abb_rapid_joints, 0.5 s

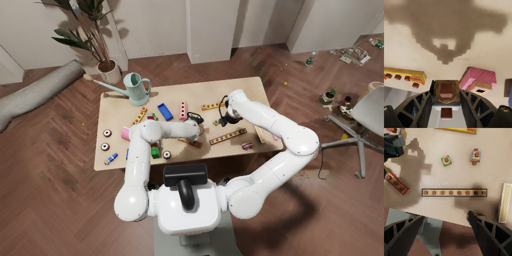R joints 43 -37 -47 -104 151 59 -40, 422 -244 251, 13 4 -99, 30 -95 0, 60. L joints -5 -94 51 -73 13 23 -33, 574 -46 80, 71 -7 -70, -9 98 -18, 31. Camera -138 -21 1304, 46 -1 -89, -6 -100 -2
T_ROB_R: MoveAbsJ [42.8,-36.6,-47.4,-103.7,150.7,58.8,-39.7], vmax, fine, tool0;
T_ROB_R: g_MoveTo 60.3;
T_ROB_L: MoveAbsJ [-5.2,-94.1,51.1,-73.1,13.4,23.0,-33.1], vmax, fine, tool0;
T_ROB_L: g_MoveTo 31.2;

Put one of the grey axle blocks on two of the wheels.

T_ROB_R: g_MoveTo 60.5;
T_ROB_L: MoveAbsJ [-11.0,-75.9,43.0,-91.8,6.5,35.5,-31.3], vmax, fine, tool0;
T_ROB_L: g_MoveTo 0.0;
